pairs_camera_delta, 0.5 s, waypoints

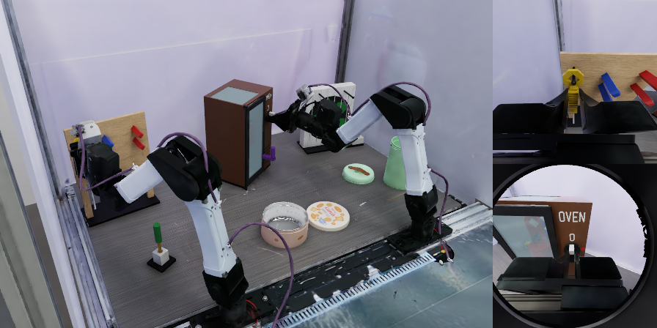R 94 -159 1478, -84 -43 32, 51 -46 72, 10. L -448 -28 1185, -53 -57 62, 84 -29 45, 19. Camera 853, 0 -85 -52

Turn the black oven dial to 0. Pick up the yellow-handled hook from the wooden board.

R: position x=+1 y=-1 z=-3 rotation rx=+0.3 ry=-0.9 rz=+0.3 grip=+35 | L: position x=+12 y=+11 z=-10 rotation rx=-0.3 ry=+0.1 rz=+0.1 grip=-19
